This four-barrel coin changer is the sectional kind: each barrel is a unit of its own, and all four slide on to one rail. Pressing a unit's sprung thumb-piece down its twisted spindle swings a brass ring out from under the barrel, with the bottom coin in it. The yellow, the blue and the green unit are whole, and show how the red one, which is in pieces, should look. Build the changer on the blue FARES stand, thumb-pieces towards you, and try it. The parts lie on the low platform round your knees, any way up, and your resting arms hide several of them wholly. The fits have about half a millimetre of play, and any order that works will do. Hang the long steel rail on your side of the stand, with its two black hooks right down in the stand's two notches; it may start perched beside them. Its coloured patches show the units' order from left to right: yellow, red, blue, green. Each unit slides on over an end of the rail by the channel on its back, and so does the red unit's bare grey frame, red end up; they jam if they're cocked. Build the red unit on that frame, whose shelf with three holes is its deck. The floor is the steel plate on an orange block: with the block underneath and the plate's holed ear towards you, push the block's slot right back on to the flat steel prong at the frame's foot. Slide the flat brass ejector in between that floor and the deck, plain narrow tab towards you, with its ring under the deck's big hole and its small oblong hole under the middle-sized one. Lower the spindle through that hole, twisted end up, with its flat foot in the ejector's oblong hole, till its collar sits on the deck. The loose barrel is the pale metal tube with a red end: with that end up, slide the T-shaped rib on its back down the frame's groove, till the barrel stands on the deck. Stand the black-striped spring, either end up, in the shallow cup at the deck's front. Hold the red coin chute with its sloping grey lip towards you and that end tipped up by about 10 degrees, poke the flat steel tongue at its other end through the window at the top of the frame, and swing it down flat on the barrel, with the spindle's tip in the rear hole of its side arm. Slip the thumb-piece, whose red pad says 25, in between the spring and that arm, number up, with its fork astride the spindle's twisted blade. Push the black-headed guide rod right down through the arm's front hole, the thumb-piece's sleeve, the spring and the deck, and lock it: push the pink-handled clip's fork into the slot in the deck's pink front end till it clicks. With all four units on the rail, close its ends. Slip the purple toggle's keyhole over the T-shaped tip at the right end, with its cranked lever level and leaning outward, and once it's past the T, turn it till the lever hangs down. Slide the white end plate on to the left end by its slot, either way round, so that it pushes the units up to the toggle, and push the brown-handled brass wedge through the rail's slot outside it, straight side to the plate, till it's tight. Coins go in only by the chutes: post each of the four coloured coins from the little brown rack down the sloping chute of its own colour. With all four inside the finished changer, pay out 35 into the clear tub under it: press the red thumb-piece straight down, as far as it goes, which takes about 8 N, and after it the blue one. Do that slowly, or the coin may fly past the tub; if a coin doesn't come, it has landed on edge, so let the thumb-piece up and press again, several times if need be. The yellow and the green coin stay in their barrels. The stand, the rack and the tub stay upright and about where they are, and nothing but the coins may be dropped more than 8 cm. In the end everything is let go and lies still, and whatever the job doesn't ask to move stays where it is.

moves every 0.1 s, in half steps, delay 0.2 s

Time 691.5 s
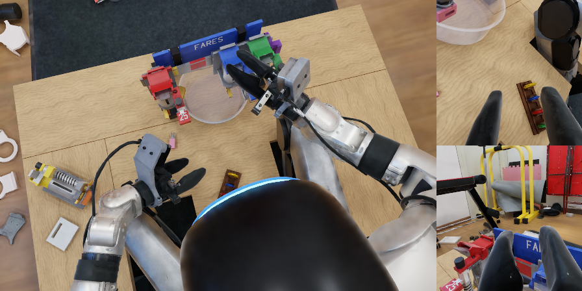C577 R509626318420492559559506581021e580618264 L488668279569554548570463439036e454629214

R570496535508520464500 L507518499517526537500
R573492534508520464500 L506516500517526537500
R573486532508520464500 L505514504518528535500
R573482532508520464500 L505512504518528535500
